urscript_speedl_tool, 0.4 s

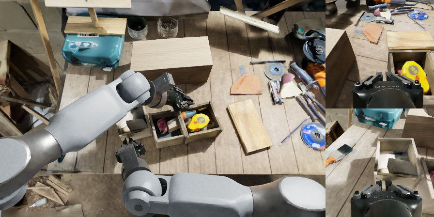R -122 792 222, -24 72 65, 94 0 35, 9. L 113 778 359, 67 71 21, 28 1 -96, 9. Camera 858, 0 92 39, 100 0 0

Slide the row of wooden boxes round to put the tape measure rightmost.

speedl(in_tool([0.076, 0.012, -0.105, 0.00, 0.01, 0.01]), a=5) # right
rq_move(231) # right
speedl(in_tool([0.051, -0.047, -0.133, 0.31, 0.02, -0.33]), a=5) # left
rq_move(227) # left
